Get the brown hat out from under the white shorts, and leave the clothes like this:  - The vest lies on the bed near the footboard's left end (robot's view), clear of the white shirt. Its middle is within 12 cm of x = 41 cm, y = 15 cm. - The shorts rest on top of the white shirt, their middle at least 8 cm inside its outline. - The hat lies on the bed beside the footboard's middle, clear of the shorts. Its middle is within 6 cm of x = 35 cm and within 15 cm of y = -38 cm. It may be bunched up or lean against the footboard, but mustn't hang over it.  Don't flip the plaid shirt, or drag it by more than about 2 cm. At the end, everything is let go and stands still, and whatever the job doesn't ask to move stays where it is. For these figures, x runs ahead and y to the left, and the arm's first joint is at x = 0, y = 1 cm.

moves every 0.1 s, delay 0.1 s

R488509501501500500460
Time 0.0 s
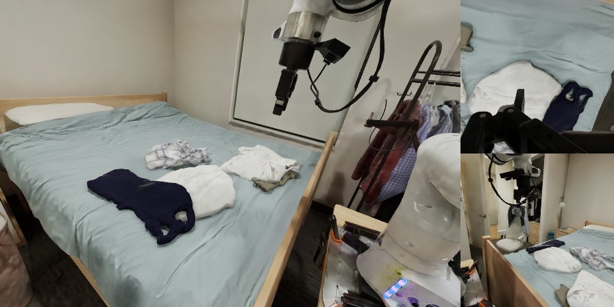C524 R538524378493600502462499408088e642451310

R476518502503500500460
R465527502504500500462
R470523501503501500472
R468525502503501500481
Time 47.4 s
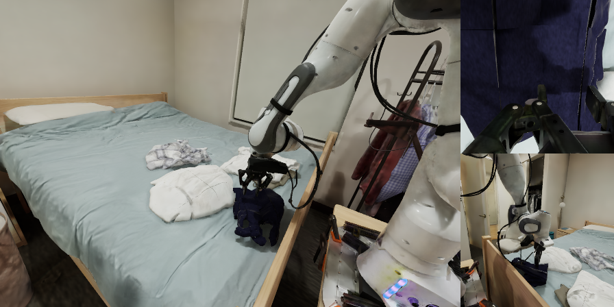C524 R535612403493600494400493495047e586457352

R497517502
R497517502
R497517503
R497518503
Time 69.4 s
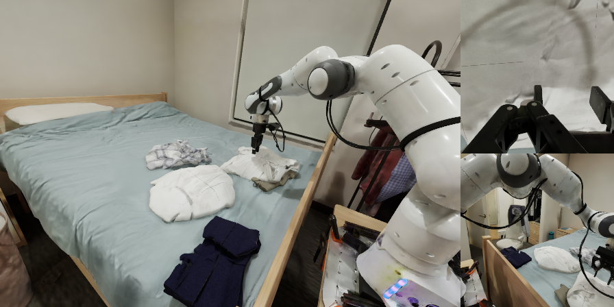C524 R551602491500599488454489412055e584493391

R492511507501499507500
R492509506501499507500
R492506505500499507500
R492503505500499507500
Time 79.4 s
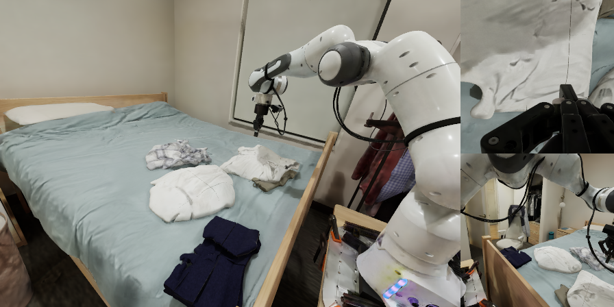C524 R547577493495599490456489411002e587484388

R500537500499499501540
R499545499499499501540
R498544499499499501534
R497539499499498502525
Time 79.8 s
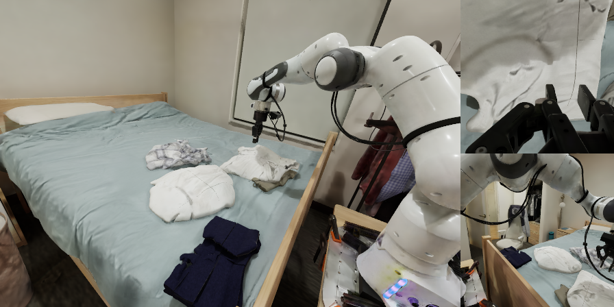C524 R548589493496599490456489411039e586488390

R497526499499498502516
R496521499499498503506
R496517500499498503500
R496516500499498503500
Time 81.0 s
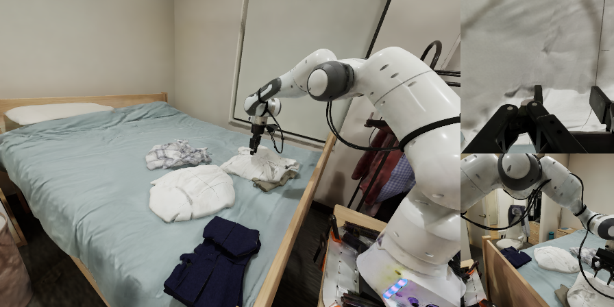C524 R548604492498599490456490411055e584495392

R496503500498499504500
R496501500499499504500
R496500500499499504500
R496500500499499504500
R497500500499499504500
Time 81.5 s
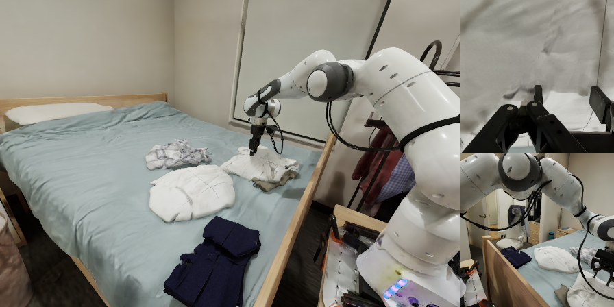C524 R548605492498599489456489411055e584495393

R498500501499499503500
hold
hold
R498499501
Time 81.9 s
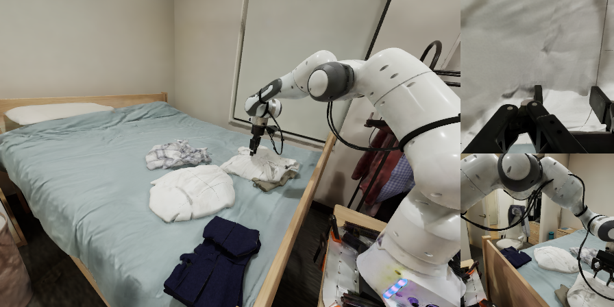C524 R548605492495599488458487410055e585495393

R498499500
hold
hold
hold
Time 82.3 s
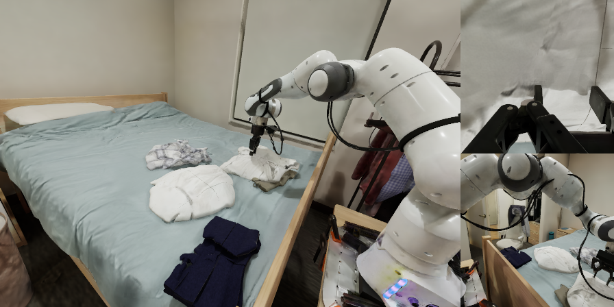C524 R547605492494599489458487410055e585495393

hold
R499503500
R498506500500501500500
R497508500
R495510501
R494511502500502499500
R494511502
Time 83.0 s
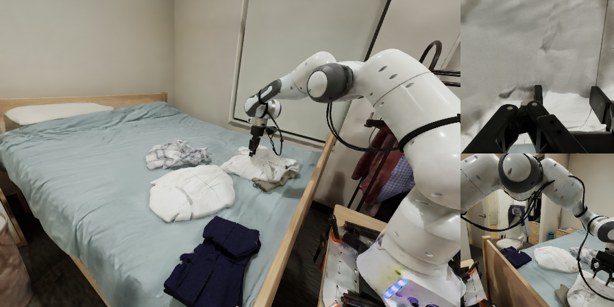C524 R546607492494599488458487410055e585496393

R494511503
R494511502501503499500
R494510502501504499500
R494510502501504499500
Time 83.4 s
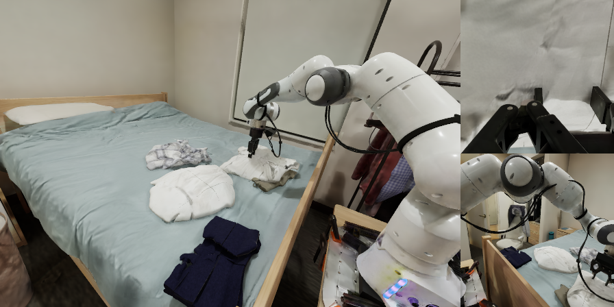C524 R545610492494599488458486410055e584499394

R494511502501503499500
R495511502501503499500
R495513501
R495514501
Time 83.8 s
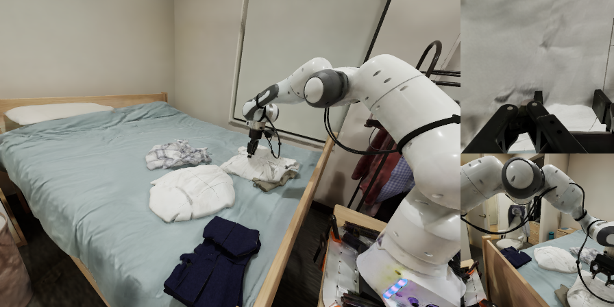C524 R545612492495599487457486411055e584500395

R495516500
R500500500500500500500
R500500500
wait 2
R500503499
R500505498
R500505498500500500460
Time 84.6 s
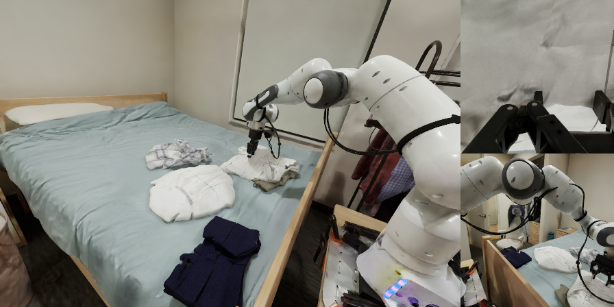C524 R545612492494599488457487411055e584500395

R500505498500500500460
R500505498500500500460
R500506496499500500460
R499507494499500500468
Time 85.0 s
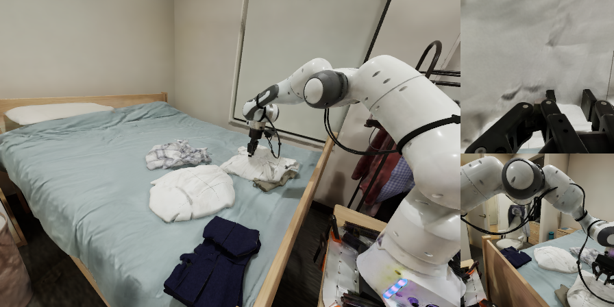C524 R545611493494599489457487411028e584500395

R499507494499500499472
R499507494499500499472
R499506494499500500472
R499506494
R499506494
R499506494
R499506494
R499484494
R499461494
R499439494
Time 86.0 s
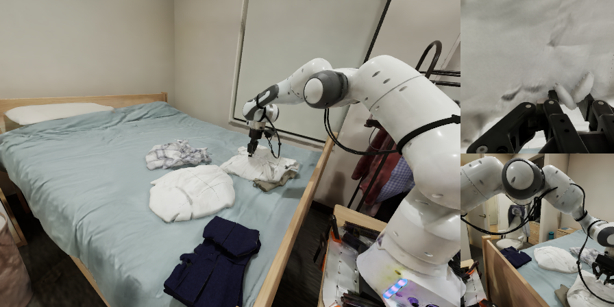C524 R545611493494599489457487411028e584500395

R500420494
R502433494499500499474
R505453494499501498480
R508476495499501497487
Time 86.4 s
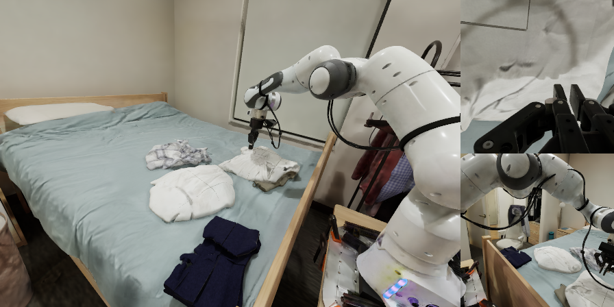C524 R543595493492599488458486410009e585494392

R510492495499501496495
R500500500500500500500
R500500500
hold
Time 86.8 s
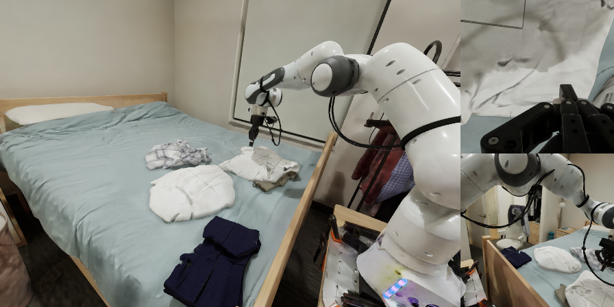C524 R542592492491599488458485410000e586492392

R501498501
R501498502
R502497502
R502497502
R505507503501504499540
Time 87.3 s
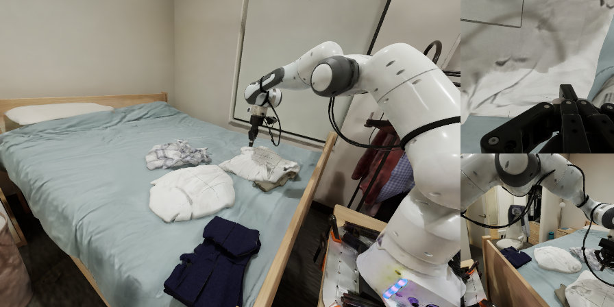C524 R542592492491599487459485410000e586492392

R507515504501507498540
R508521504501509498540
R506518504501507498540
R506517505502507498533
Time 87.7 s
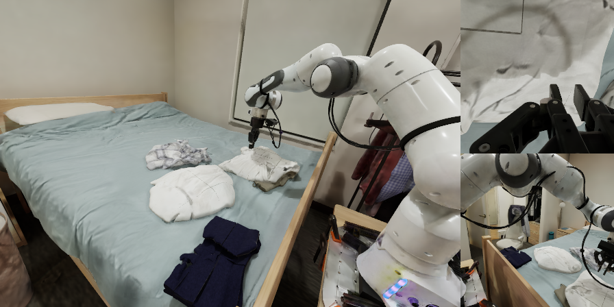C524 R543596492492599487455485412026e586493392

R505513505502506498524
R505511505502506499515
R505510504502506499506
R505510504502506499500
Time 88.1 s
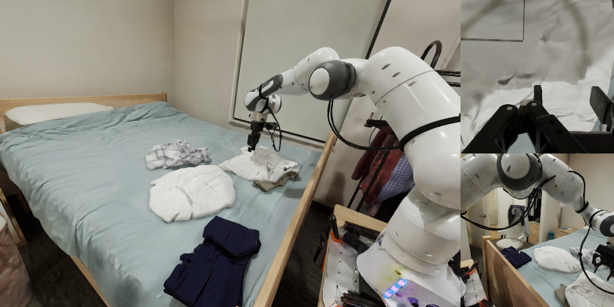C524 R544601493492599488451486414055e585494393

R505509504501506498500
R505509504501506498500
R504507505501505499500
R503505505502504499500
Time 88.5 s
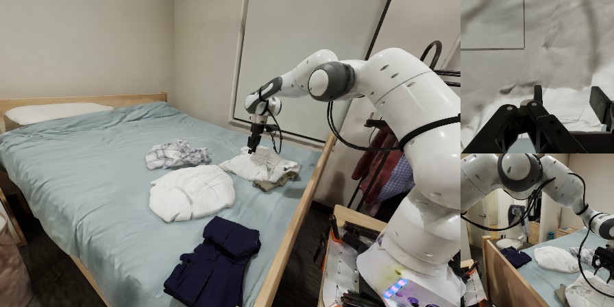C524 R546603492493599488448486416055e585495393

R501502505502503499500
R501500505502503500500
R501500504502503500500
R501499504501503500500
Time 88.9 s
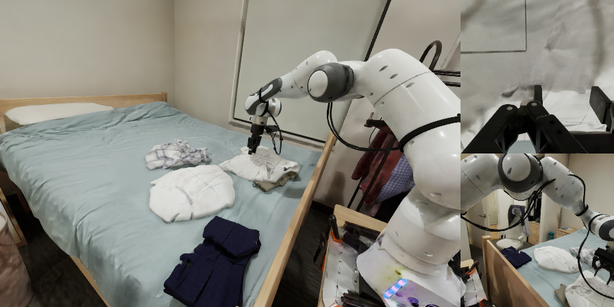C524 R546604493493599489447487416055e585496393

R500500502
hold
hold
hold
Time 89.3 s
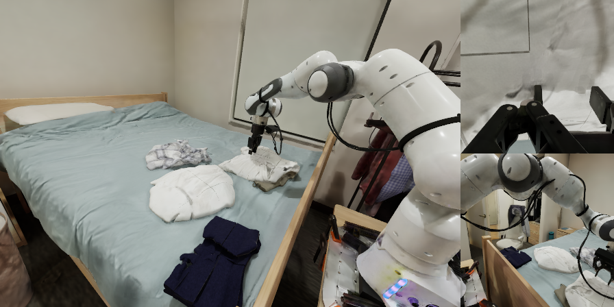C524 R547604494493599490445487418055e585496393

hold
hold
hold
hold
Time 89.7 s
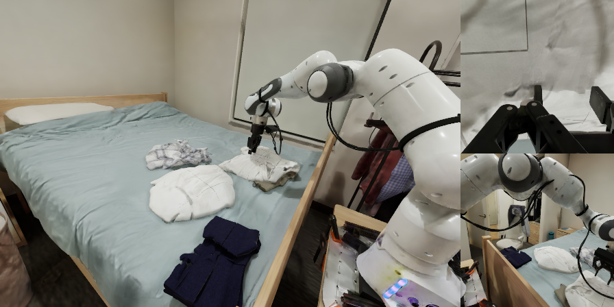C524 R546604494493599490445487418055e585496393

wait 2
R500502500
R499505500
R498508499
R498509499
R497509499
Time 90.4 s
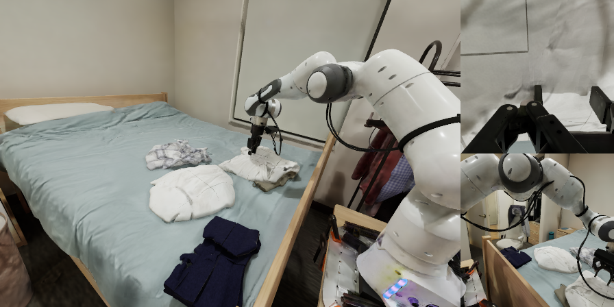C524 R546606494493599490445488418055e585496393

R497509499500499500500
R497509499
R497508499
R497508499
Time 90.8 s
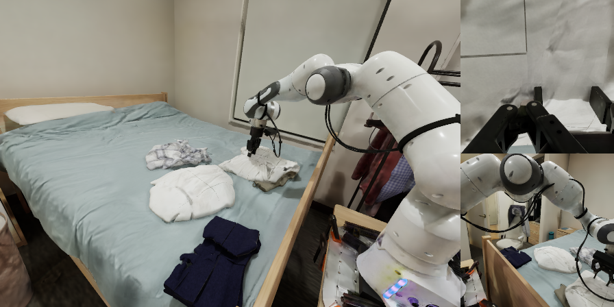C524 R546609493493599490445488418055e584498394

R497508499
R497509499
R497508499
R496509498
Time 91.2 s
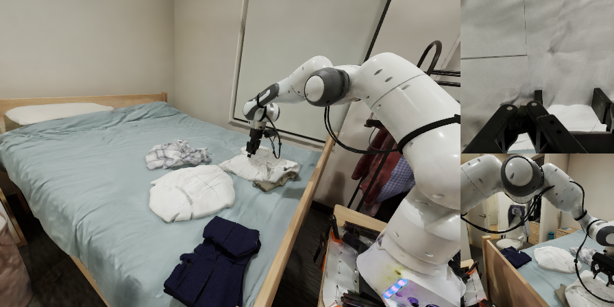C524 R546611493494599490445488417055e584499394

R496510498
R496512498
R495512497
R495514497
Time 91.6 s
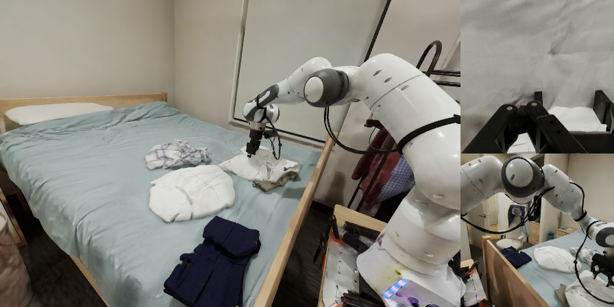C524 R546612493494599490445489417055e584499394

R495516496
R494519496
R500500500500500500500
hold
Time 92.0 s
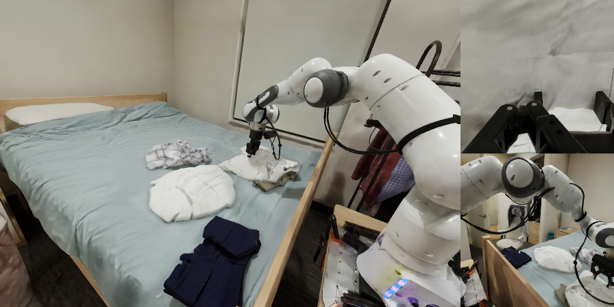C524 R546612494494599491445489417055e584500394

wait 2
R500503499
R500505499
R500505499500500500460
R500505499500500500460
R499505498500500500460
R499506496499500500460
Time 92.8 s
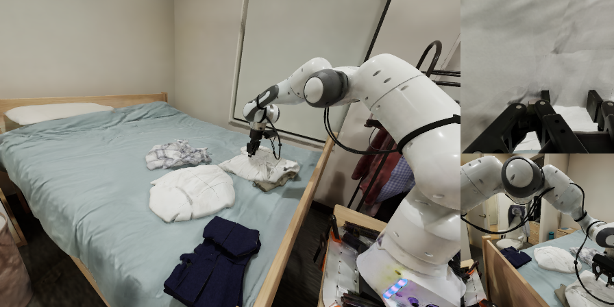C524 R546612494494599492444490418039e584499394

R500507496499500500465
R500507496499500500465
R500506496499500500465
R500506496
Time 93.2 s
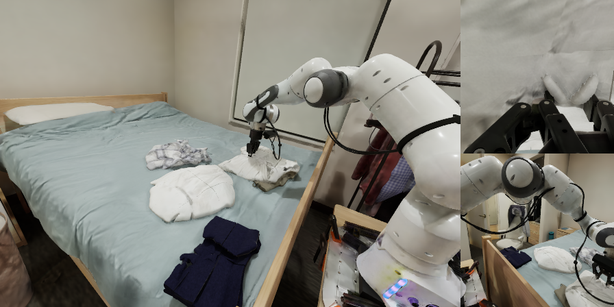C524 R546612494494599492444490418035e584499394

R500506496
R500506496
R500506496
R500506496
R500506496
R500506496
R500506496
R500506496
R500506497
R500506497
R500506497
R500504497
R500503497
R500501497
R500500497
R500498497
R500497497
R500495497
R500494497
R500492497
R500491497
R500491496
R500491496
R500491496
R500491496
R500491496
R500492496
R500493496
R501494496
R501495496
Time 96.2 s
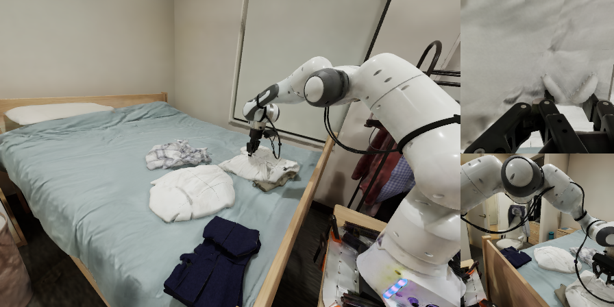C524 R545611494493599492444489418035e584499394

R502497497
R502498498
R503501499499499499470
R503503500500500500474
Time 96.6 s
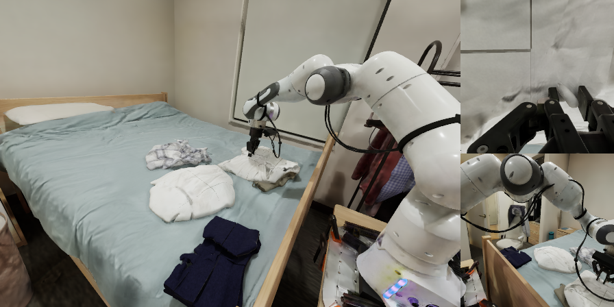C524 R545609493494599491445489418026e584498394

R503503501500500500475
R503503501500500500475
R502503501
R502502501
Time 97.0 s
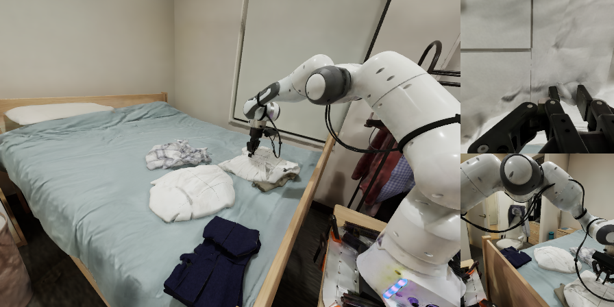C524 R546609493493599490444488418025e584497394

R502502501
R502502501
R502502501
R502502501
R502502501
R502500501
R502498501
R502496501
R502494501
R502492500
R503490500
R503488500
R502487500
R501485500
R500484499
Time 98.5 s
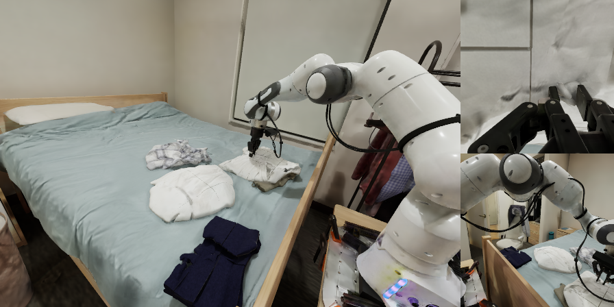C524 R547609493494599490444489418025e585497394

R499485499
R498486499
R498487499
R497488500
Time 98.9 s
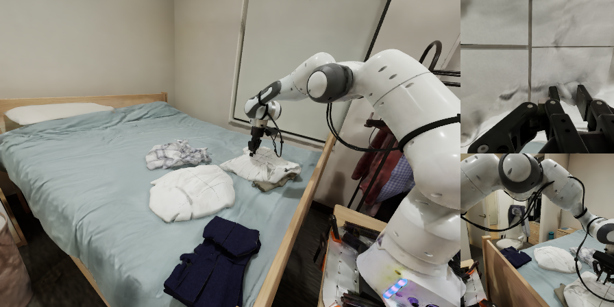C524 R547608493494599491444489418025e585496393

R497488500
R497488500
R497489500
R497491500
R498494500
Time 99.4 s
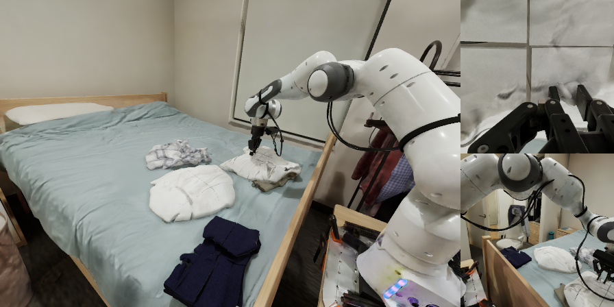C524 R547606493494599490444489418025e585495393

R498498499
hold
R498502500
R498502500
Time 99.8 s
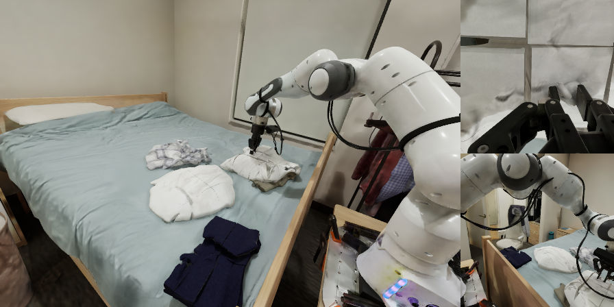C524 R547604493494599490444488418025e585494393

R499501501
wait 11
R499496501
R499491501
R499482501
R499473501
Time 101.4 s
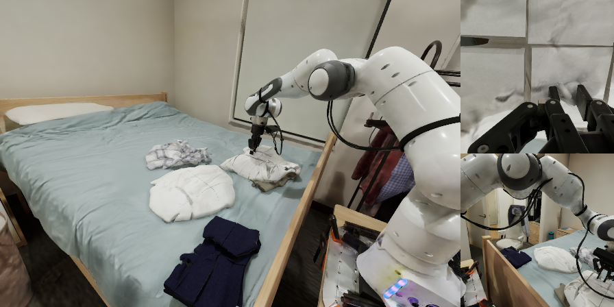C524 R547604493494599491444489418025e585494392

R498463499
R497457497
R497452495
R497450494
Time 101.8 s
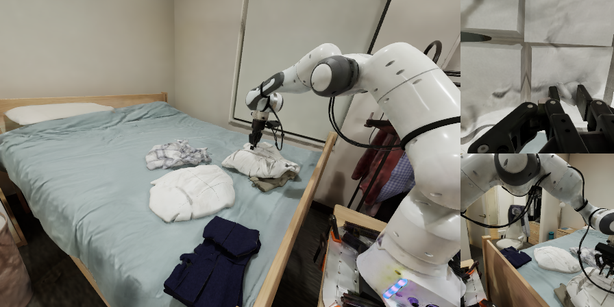C524 R546594494493599492445489417025e586490391

R498450493
R498451494
R500465495
R501478496
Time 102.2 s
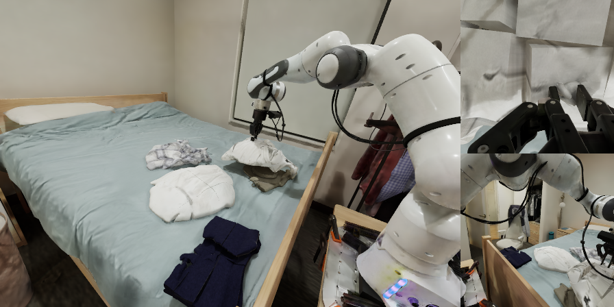C524 R545583493492599492446488417025e587486388

R503490497499501497490
R503496497499501497490
R503497497499501497490
R503497499499501497490
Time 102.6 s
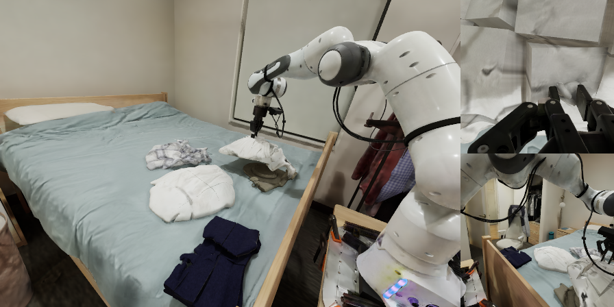C524 R544579493491599491446488417025e587484388

R502497500
R501497501
R500498501
hold
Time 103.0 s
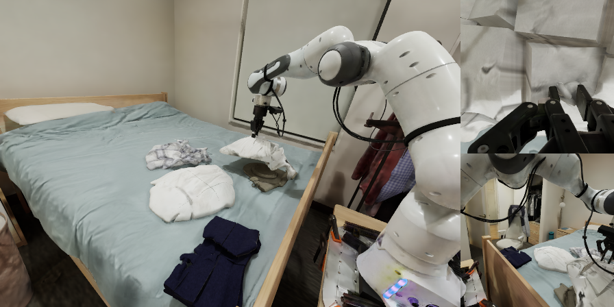C524 R545578492494599490445489417025e587484387

hold
hold
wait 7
R497485497501499500490
R493468493501498500490
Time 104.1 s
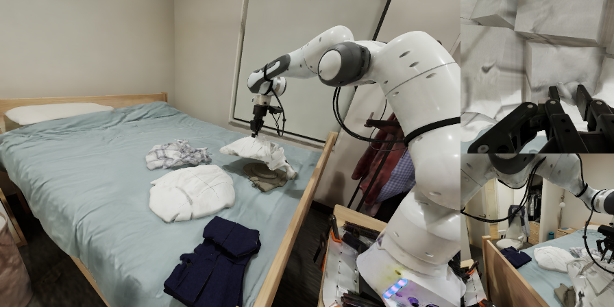C524 R545578492494599490445489417025e587484387

R489453488502497499490
R487442484502497499490
R479443476502496499490
R472449471502495499490
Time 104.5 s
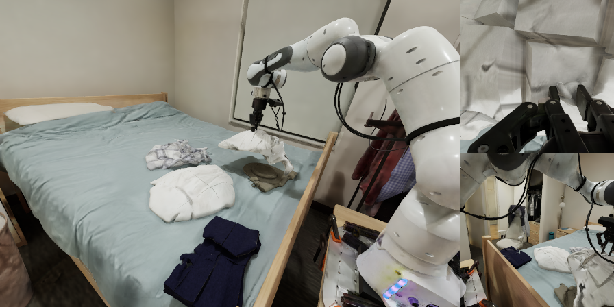C524 R542567491495600492447490416025e587481385

R465467467502496499490
R462483466501496498490
R465495468501497498490
R467503468501497498490
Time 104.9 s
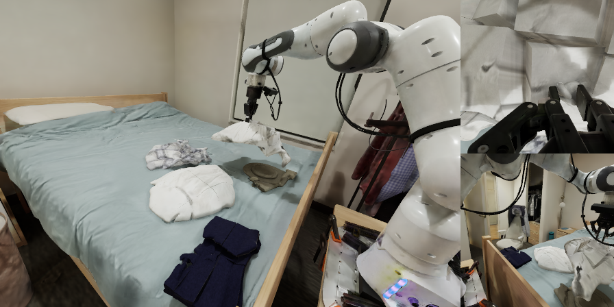C524 R530556484495600494451493413025e585476380

R467505469501497499490
R469504471502497499490
R467503472502497500490
R465503472503497500490
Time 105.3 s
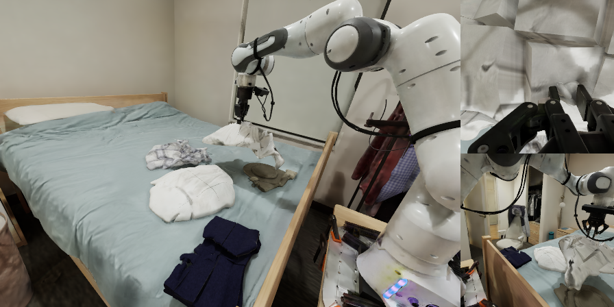C524 R519558476498600493454493411025e581476377

R467503474503498500490
R466503474503498500490
R464504473503497500490
R466504475504497500490
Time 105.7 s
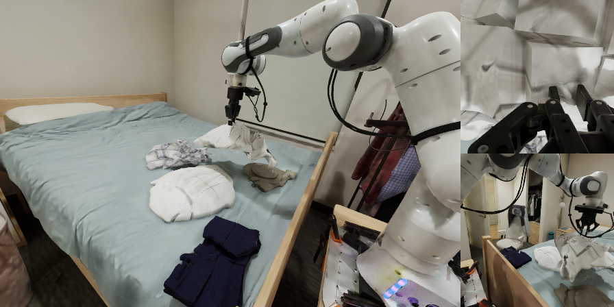C524 R508558468499600494457494410025e577476374

R464505476504497500490
R463507476504497500490
R465507478503498500490
R463510478503497500490
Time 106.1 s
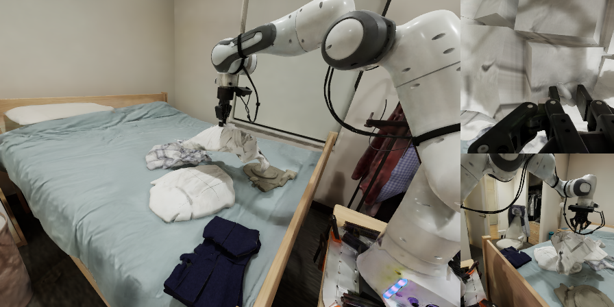C524 R497559460499600496460496409025e574476371

R461511479503497500490
R461511481504497500490
R461514480504498500490
R461518479504498500490
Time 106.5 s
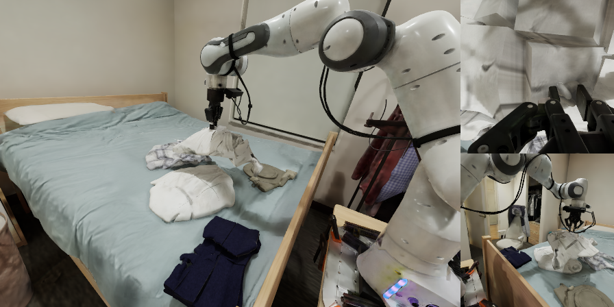C524 R487561452500600497462497407025e570478369

R466518482503498501490
R469523480503498501490
R471526479
R477523483
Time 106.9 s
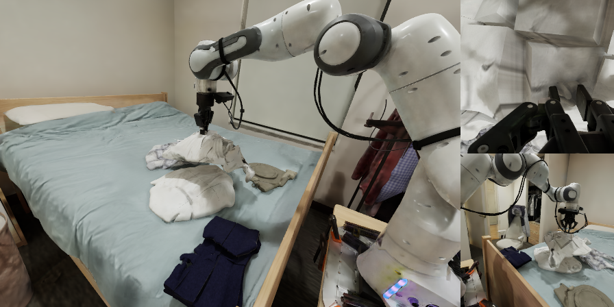C524 R478566445501600498464498407025e566480367

R479527480
R480530477
R484527480
R484531477
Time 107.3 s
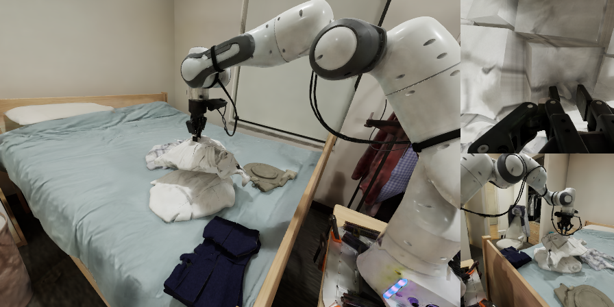C524 R471574438501600498464499407025e563483365

R484533475
R487527479
R487529478
R487527479
